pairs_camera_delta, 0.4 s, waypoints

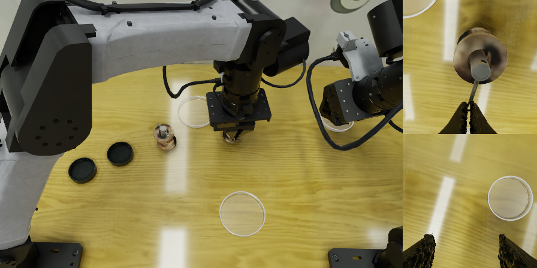R 246 -48 552, -12 13 99, 96 -22 14, 53. L 62 0 587, 0 55 83, 99 -9 6, 5. Camera 564, 0 -54 -84

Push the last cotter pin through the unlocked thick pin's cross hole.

R: position x=+0 y=+0 z=+0 grip=+1 | L: position x=-1 y=-3 z=+3 rotation rx=-0.4 ry=-0.2 rz=+0.3 grip=-5
